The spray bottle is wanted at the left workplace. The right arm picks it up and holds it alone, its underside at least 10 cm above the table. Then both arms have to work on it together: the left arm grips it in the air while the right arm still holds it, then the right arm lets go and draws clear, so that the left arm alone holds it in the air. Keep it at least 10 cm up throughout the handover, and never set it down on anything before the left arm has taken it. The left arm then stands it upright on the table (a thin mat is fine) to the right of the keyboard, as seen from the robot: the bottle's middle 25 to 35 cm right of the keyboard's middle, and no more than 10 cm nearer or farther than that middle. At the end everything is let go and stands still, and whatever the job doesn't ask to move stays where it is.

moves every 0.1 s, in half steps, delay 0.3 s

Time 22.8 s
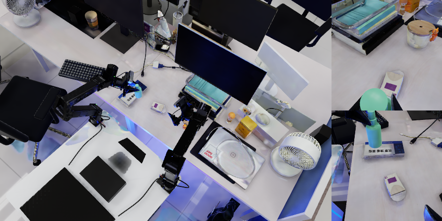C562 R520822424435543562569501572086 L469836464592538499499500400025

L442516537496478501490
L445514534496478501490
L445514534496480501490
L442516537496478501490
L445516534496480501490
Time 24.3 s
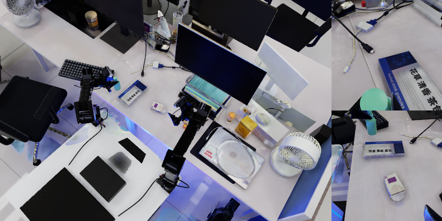C562 R520822424435543562569501572086 L433853489581540544548498413025

L500520500
L502520499
L502520499
L502516499
L502514496
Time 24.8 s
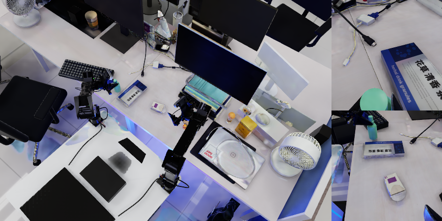C562 R520822424435543562569501572086 L432861490580539545549500413025

L502516496
L502518496
L503514497
L500512497494498500490
L497514497493496501490
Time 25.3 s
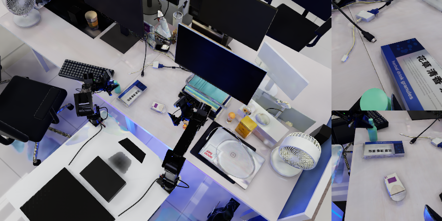C562 R520822424435543562569501572086 L432865491581539545549500413025

L497514497493496501490
L497514497491496502490
L497514497491496502490
L497514497491496502490
L497512497493498501490
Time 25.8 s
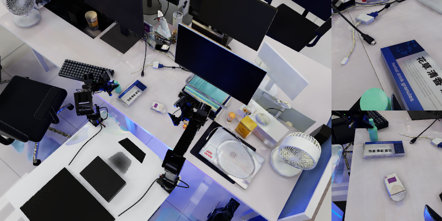C562 R520822424435543562569501572086 L432865491581537545548501412025

L497512497493498501490
L499510496494498502490
L499510496494498502490
L497510497
L497510497
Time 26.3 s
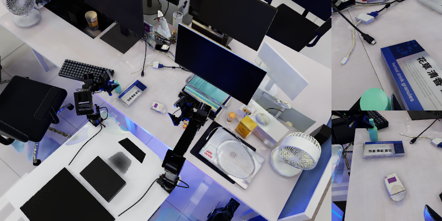C562 R520822424435543562569501572086 L432865491581537545548501412025

L497508497
L497508497
L497508497
L497508497
L499508498
L499508498
L497508497
L496508498
L499508498
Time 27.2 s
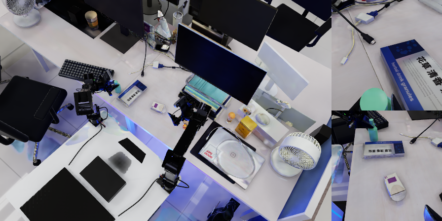C562 R520822424435543562569501572086 L433865491581538545548501412025

L499508498
L497506497497498503540
L496506498496498501540
L496498498500500500540
L493488501507500499534
L487466498513506494520
L479460491513508494508
L471442482515510493500
L462430475515510493500
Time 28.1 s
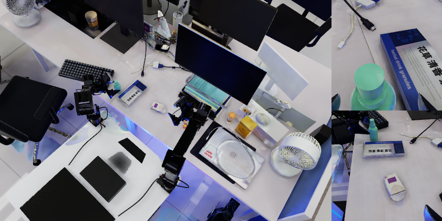C562 R520822424435543562569501572086 L431869489578544545552495415079

L468416475516510491500
L475408480518508493500
L484414490519506494500
L489424496516502494500
L494450505515500495500
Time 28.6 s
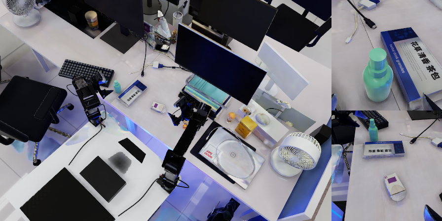C562 R520822424435543562569501572086 L421862484578545543551493414086

L496470511516500497500
L497480515514498498500
L496480517514498498500
L496480517514498498500
L497482515514496498500
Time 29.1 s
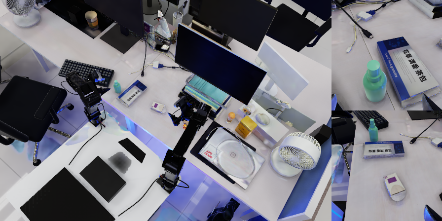C562 R520822424435543562569501572086 L419851480581542541548494413086

L499484514510496496500
L498488510507498496500
L500494506
L500496503
hold
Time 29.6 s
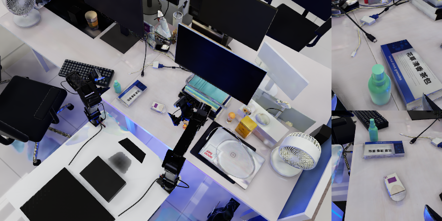C562 R520822424435543562569501572086 L418849482580540544549498413086

hold
hold
hold
hold
hold
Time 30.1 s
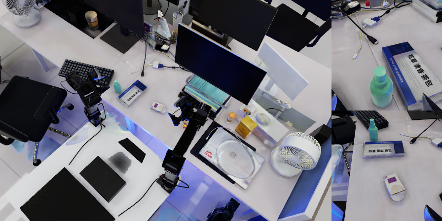C562 R520822424435543562569501572086 L418849483581539545549499413086

hold
hold
hold
hold
hold
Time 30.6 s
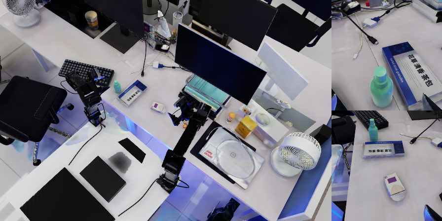C562 R520822424435543562569501572086 L418849483581539545549499413086

hold
hold
hold
hold
hold
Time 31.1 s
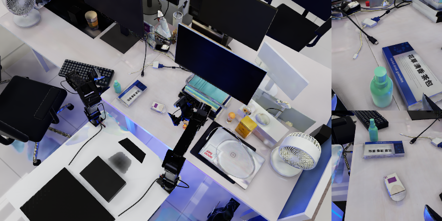C562 R520822424435543562569501572086 L418849483581539545549499413086

done
